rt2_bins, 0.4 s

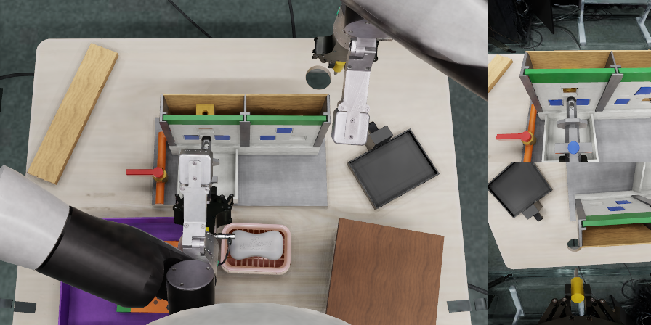R 510 -146 263, 13 -1 -99, 9 100 0, 16. L 335 60 139, 67 -2 -74, -1 -100 1, 20. Camera 145 -1 1092, 25 0 -97, -1 -100 0

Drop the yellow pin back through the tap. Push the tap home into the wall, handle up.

0 128 128 128 128 128 128 255 147 128 129 128 128 128 230
